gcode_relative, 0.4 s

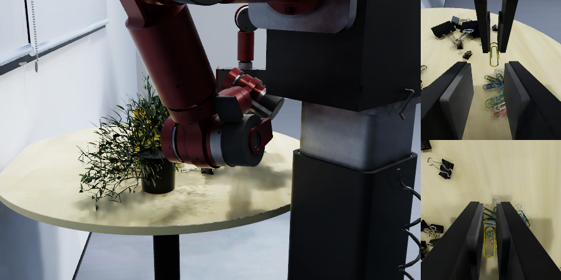R 461 -175 73, 1 0 -100, -74 -67 0, 10. L 417 -117 87, 57 -63 -53, -74 -67 0, 24. Camera -503 771 411, 73 -63 -28, -65 -76 0

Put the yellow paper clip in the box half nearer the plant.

T1 G91 G1 X-0.6 Y1.3 Z-0.2 A0.0 B0.0 C0.0 S0.0
T2 G91 G1 X-0.6 Y-5.0 Z-5.0 A-0.4 B-0.4 C-0.3 S22.7
